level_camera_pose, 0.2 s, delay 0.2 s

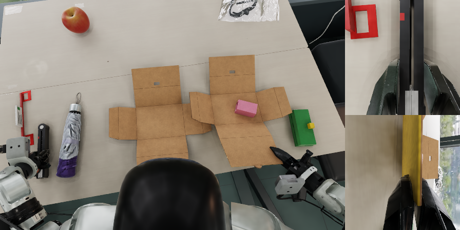R 287 589 86, -52 44 73, -4 -87 50, 2. L -409 658 90, -8 82 57, 99 -1 17, 22. Camera 671, 0 95 31, 100 0 0
R572647272448544573496413550002 L398665273492582557599499517022

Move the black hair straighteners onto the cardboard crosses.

R558647266447544572496413550000 L398665273492582557599499517000
